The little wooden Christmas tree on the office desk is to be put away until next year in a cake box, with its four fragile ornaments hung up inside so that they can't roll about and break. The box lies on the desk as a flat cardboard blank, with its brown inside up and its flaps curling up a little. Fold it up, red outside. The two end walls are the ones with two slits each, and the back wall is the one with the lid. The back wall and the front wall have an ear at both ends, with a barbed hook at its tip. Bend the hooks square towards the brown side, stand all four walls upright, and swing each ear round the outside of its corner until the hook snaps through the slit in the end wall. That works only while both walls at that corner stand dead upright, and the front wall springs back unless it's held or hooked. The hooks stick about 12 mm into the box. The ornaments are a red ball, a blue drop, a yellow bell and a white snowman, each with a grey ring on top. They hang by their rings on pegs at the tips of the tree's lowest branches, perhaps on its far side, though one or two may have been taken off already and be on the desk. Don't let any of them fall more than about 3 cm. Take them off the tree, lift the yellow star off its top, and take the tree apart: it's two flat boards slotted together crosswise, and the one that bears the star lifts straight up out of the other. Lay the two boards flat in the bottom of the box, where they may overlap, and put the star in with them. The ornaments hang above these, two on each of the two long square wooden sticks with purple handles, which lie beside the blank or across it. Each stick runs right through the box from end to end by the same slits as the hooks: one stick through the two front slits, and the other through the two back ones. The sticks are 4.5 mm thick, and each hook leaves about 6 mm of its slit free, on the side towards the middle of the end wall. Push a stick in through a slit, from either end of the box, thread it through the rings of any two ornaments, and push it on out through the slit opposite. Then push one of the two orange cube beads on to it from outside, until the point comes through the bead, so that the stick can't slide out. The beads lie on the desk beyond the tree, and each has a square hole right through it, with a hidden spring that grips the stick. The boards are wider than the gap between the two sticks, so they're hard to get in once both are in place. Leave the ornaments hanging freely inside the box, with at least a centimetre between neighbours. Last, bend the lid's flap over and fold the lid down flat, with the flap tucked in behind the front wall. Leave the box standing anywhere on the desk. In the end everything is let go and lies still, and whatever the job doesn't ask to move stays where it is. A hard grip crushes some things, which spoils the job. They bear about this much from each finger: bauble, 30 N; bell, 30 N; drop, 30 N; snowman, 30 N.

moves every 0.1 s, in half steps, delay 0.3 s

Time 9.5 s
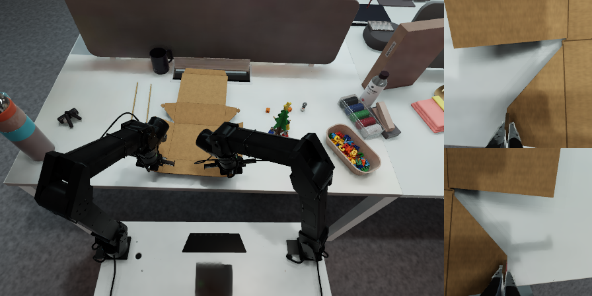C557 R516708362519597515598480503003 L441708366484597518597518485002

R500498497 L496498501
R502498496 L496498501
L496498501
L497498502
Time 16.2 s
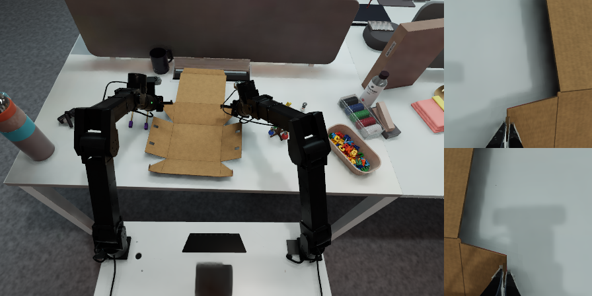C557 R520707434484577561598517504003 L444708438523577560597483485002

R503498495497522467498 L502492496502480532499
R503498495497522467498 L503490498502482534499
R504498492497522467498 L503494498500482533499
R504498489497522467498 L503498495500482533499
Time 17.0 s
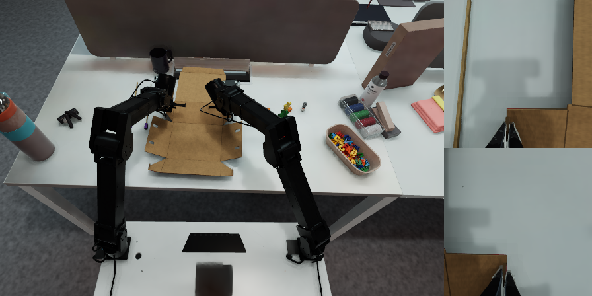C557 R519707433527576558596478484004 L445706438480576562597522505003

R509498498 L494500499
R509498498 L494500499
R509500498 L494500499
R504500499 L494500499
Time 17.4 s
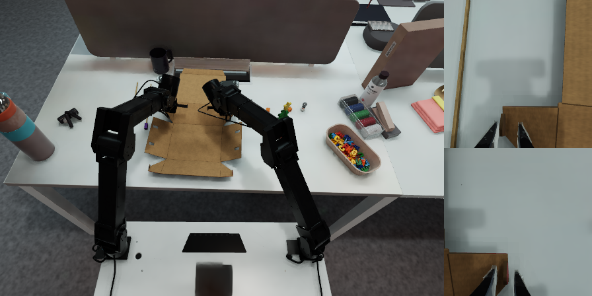C557 R519706433529576558596477482014 L446706437479576562597523505015

hold
hold
hold
hold
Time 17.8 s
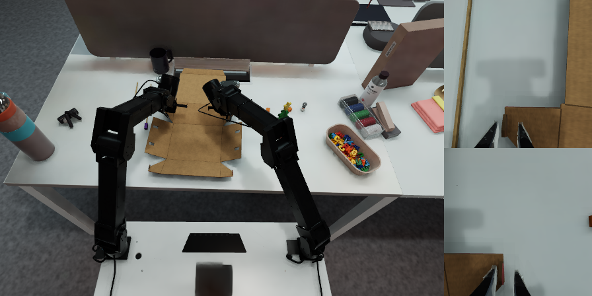C557 R519706433530576558595476481014 L446706437478576562597523506015

R492474483 L506474482
R484448467 L514448463
R488454446501496517510 L505454448500502484510
R497470438504494535510 L494478441501504469510
R504496441505494545506 L482506438498506458506
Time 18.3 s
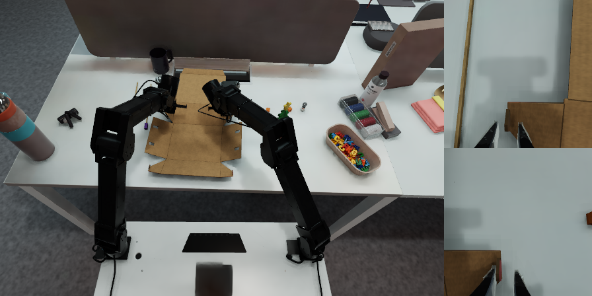C557 R519704430532576556595474481014 L446703434477576561597524506015

R504504443507494548500 L481508441499508457500
R503506442507492548500 L488502443502510455500
R497502441506490549500 L489502445502510455500
R497500441506490549500 L489502445502510455500
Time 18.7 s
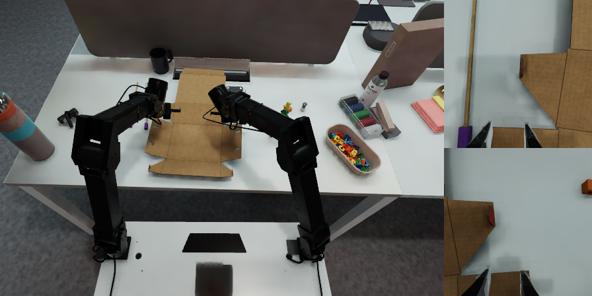C557 R521702418517580558598491483024 L442702423492580559600507505024

R500502439506492549500 L488504443504510456500
R498502440507492548500 L488502440504510456500
R498500440507490548500 L488502440502512455500
R498498446508490545500 L491500446502512458500
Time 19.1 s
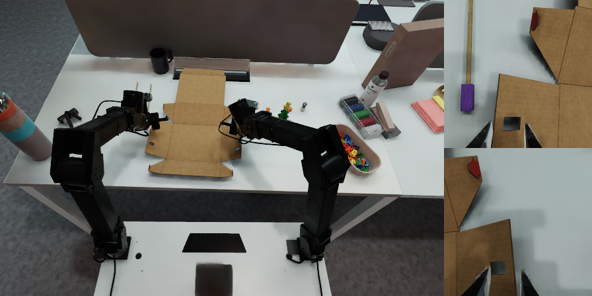C557 R524705405494580559597518486024 L438704410515580558598480502024

R497496454507492541500 L494500454503512465500
R494496464506492533500 L499496463505512471500
R491492479505494522500 L504494479506510482500
R491492482504494518500 L503494485506508485500
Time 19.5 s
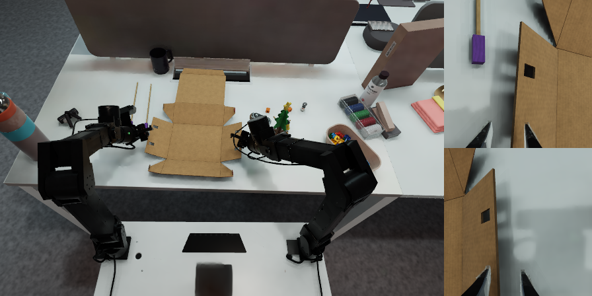C557 R527707393472575560590542489024 L433707399536574556590456501024

R494494482504494518500 L502494483504508486500
R497496480504494518500 L501494482503508485500
R495494484502494516500 L502494483503508488500
R492492486504494515500 L505496483503508488500
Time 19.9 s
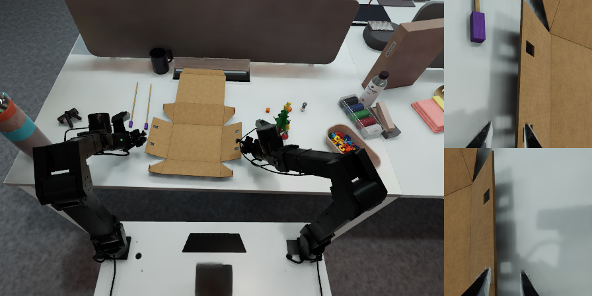C557 R528708387462569561584554491024 L432707393546569556583445499024

R493494485503494513500 L505496483503506488500
R493496485503494513500 L505496483503506488500
R494494487503494513500 L504496486503506488500
R493494491502494509500 L505494491504506492500
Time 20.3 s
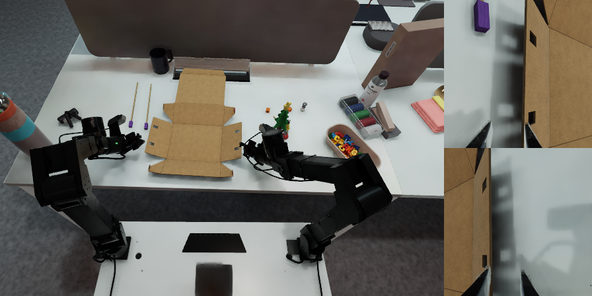C557 R528708384456566561580560492024 L430708390551566555580440498024

R490492497502496506500 L509494495503506495500
R492492499502496506500 L510496497502506496500
R492494499504496505500 L509494498502506496500
R492494499502496503500 L509494498502506496500
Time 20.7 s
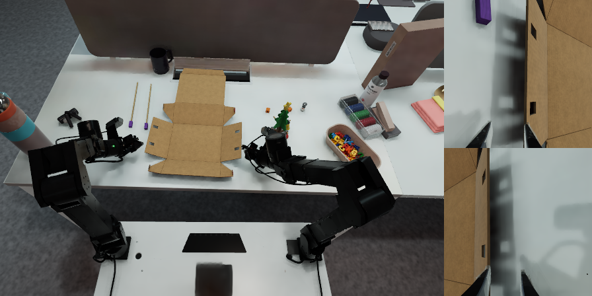C557 R529708383454565561578563493024 L430708389554564555578437498024

R492494499502496503500 L507494499502506496500
R493496498 L506496501
R494496499
hold
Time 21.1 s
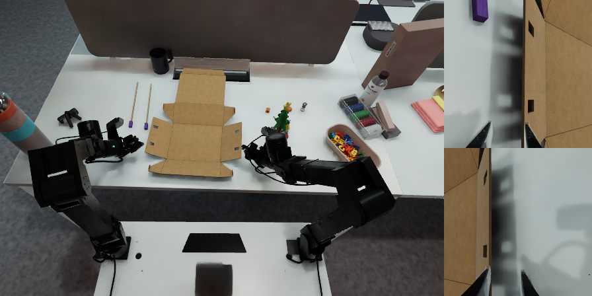C557 R528708383453564561577563493024 L430707389555564554577436496024

hold
hold
hold
R488506501 L510506497502498499500
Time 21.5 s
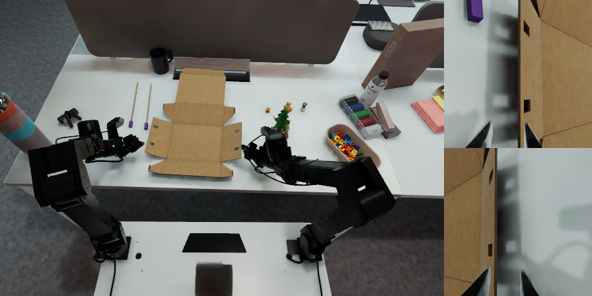C557 R527707383451563561576564495024 L431707389556563554576436495024

R477512503500498500500 L521512494
R471516505 L528514493
R472514507500500500500 L524512499
R468486508500502500481 L528486500502494503481
R465460507500502500481 L532460502502494503481
R478466505500504500491 L521464504501496502491
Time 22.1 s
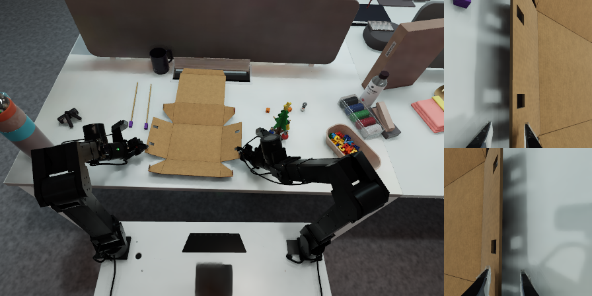C557 R522710382450563559577564497024 L436710387557562553575435495024

R489488499 L512486499
R492492493498498491500 L520492489498498507500
R490484490498496481500 L536484481501498517500
R490482487497494474500 L545480477500498523505
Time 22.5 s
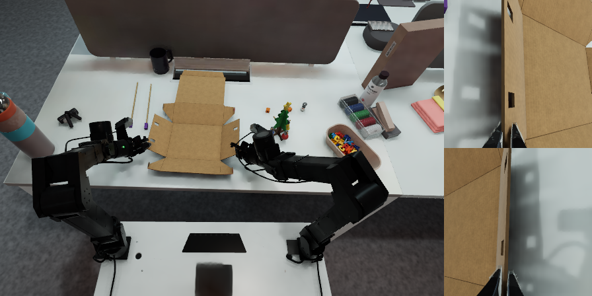C557 R519705384452563561577564495006 L439705387555563556577436496006

R490484485497492474505 L547484476499496524500
R491488482498490471500 L547488473498496527500
R492490481496490470500 L546490471498496527500
R492490481498492468500 L546494471498494527500
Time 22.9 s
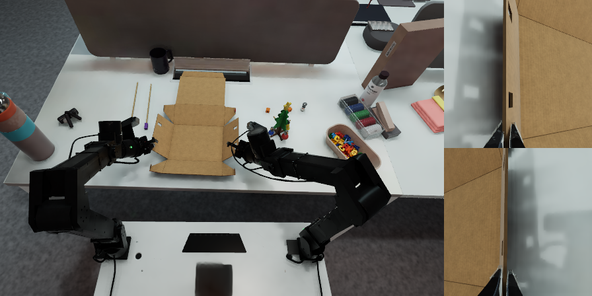C557 R518702383461570560586552495005 L445702384543570557586449498004

R495492481498492468500 L545494472500494528500
R494494482498492468500 L544494475498494530500
R494496482498492468500 L544492475498494530500
R494496482499492473514 L544494475499494524514
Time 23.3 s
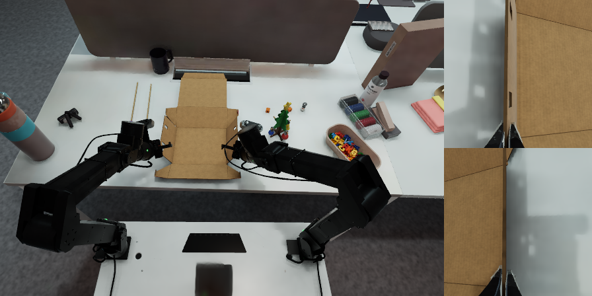C557 R518701380472576559594535498004 L452701380529576558594465500003

R494496482498494481500 L541496478500492516505
R493498485499494488496 L536496481500492510500
R493498491501496492491 L531496488501494507500
R487496493499494496500 L529494492
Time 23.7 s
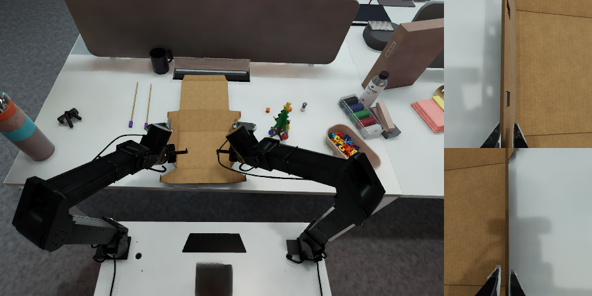C557 R519700377486581557599515502017 L461700375510581558599486502012

R478496495500494503505 L528494496502498493500
R471496495499496508500 L526494500503500490500
R466496496499496511500 L528494503503500488500
R465496497498496514500 L529494505502502486500
